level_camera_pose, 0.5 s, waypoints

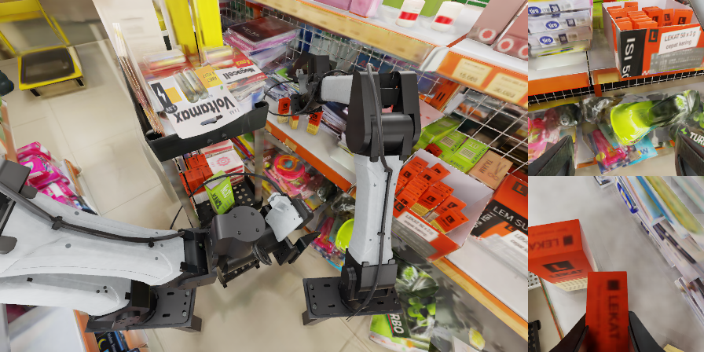R 139 459 686, -18 71 67, 97 2 24, 21. L 101 415 210, 84 26 47, 49 1 -87, 65. Camera 546, 3 78 62, 100 -3 0
R535615422482571567597502524021 L525604303584526547549501413065

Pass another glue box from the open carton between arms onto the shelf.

R534615421482571567597502524045 L525604302584526548549502413066
